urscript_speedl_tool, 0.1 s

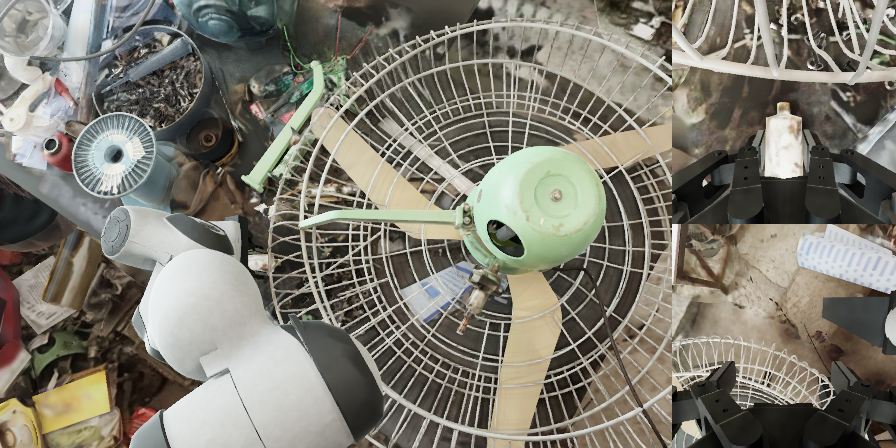R 540 822 51, 1 100 1, -4 1 -100, 85. L -315 1111 186, 34 94 1, 5 -1 -100, 31. Camera 1140, -15 96 22, 99 15 0

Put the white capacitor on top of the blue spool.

speedl(in_tool([0.000, 0.000, 0.000, 0.00, 0.00, 0.00]), a=5) # right
rq_move(0) # right
speedl(in_tool([-0.005, 0.001, -0.048, 0.00, 0.00, 0.00]), a=5) # left
rq_move(255) # left
